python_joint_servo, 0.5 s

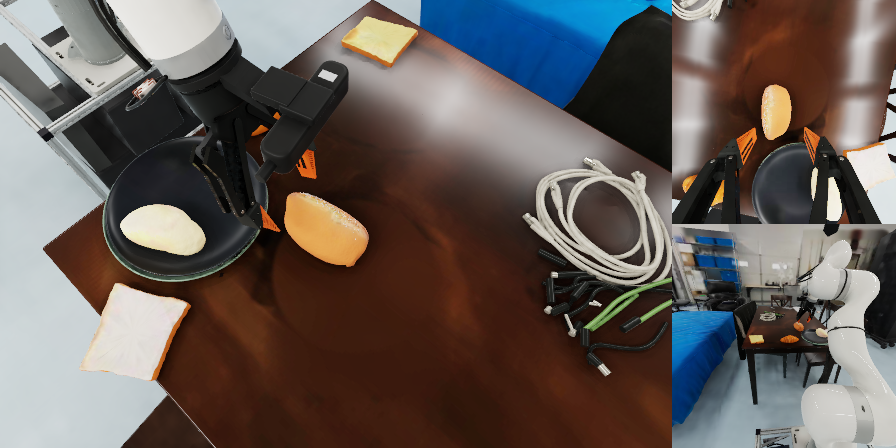R joints -10 -45 -108 11 -44 -30, 826 -95 90, 36 8 -93, 25 -97 1, 97. Camera 1087 -282 633, -31 33 -89, 74 68 0
arm.servo_j([-0.171, -0.789, -1.888, 0.198, -0.767, -0.527])
arm.gripper.move(0.097)

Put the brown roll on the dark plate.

arm.servo_j([-0.149, -0.824, -1.944, 0.185, -0.783, -0.485])
arm.gripper.move(0.100)
